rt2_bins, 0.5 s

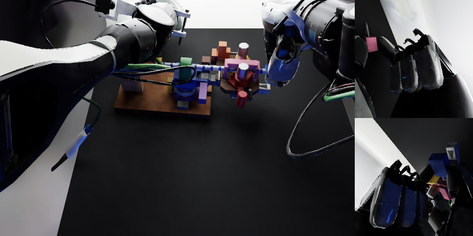R 480 -120 92, 12 47 -87, -99 16 -5, 20, tips 40 94 67, 43 48 72, 23 74 4, 38 72 -10, 49 71 -26. L 666 115 18, 11 26 -96, 89 -46 -2, 13, tips 34 -91 72, 34 -51 74, 17 -76 7, 31 -76 -4, 42 -80 -24. Camera 138 46 463, 56 0 -83, -4 -100 -3

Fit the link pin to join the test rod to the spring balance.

0 128 128 128 128 128 128 255 128 128 128 128 128 128 128 128 128 128 128 128 128 128 128 128 128 140 128 128 128 255 128 128 128 128 128 128 128 128 128 128 128 128 128 128 128
